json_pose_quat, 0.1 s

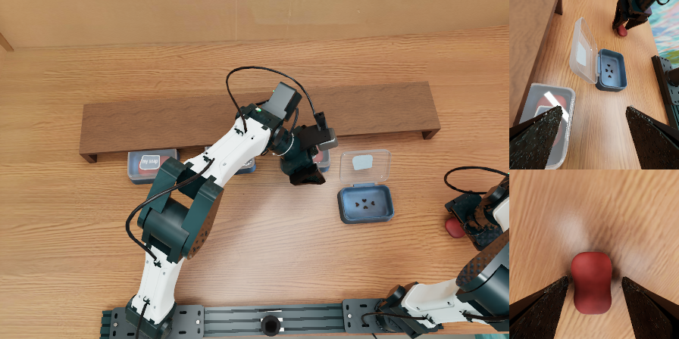R 198 -469 17, 8 -18 -98, -90 -44 1, 69. L 329 -113 97, -20 -70 -68, -95 -4 32, 82. Camera 20 36 903, 35 -1 -94, -3 -100 -1
{"right": {"position": [0.198, -0.469, 0.017], "rotation": [0.056, 0.845, -0.525, 0.085], "gripper": 0.069}, "left": {"position": [0.329, -0.113, 0.097], "rotation": [0.364, 0.704, -0.588, 0.162], "gripper": 0.082}}

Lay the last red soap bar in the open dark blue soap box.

{"right": {"position": [0.197, -0.468, 0.014], "rotation": [0.053, 0.850, -0.518, 0.079], "gripper": 0.061}, "left": {"gripper": 0.081}}
